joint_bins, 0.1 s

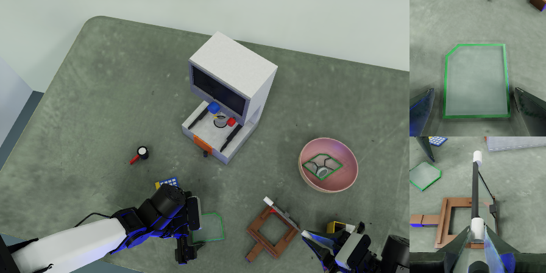R joints -6 76 33 -16 -50 -50, 282 -200 90, 37 73 -58, 86 -50 -7, 12. L joints -36 95 40 -3 18 30, 255 51 12, 19 -54 -82, -94 -34 0, 82. Camera 159 7 787, 40 10 -91, 24 -97 -1

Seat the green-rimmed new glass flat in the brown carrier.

128 128 128 128 128 128 18 128 128 127 129 128 128 240
